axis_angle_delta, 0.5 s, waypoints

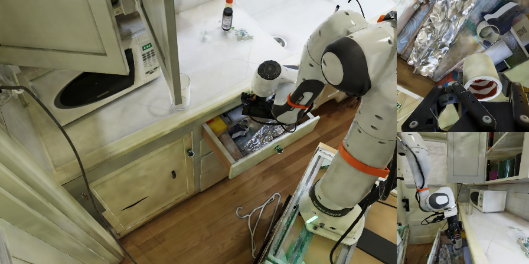R 379 -249 -42, 11 -28 -95, 93 36 1, 54. Camera 166 532 1011, 28 -44 -85, -84 -54 0

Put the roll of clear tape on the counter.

position: 3.4 1.7 13.6; rotation: 0.50 0.49 0.71 0.9; gripper: 1.4
